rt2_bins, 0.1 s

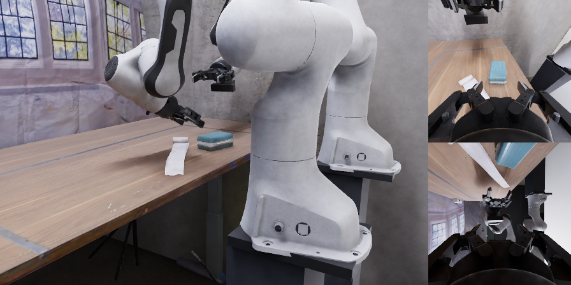R 466 -246 232, -13 98 -18, -99 -12 1, 85. L 443 -122 103, -20 -82 -54, -98 22 2, 85. Camera -218 846 313, 50 -84 -23, -86 -51 0

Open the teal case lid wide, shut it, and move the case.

0 130 128 127 134 129 128 0 128 123 124 124 129 128 0
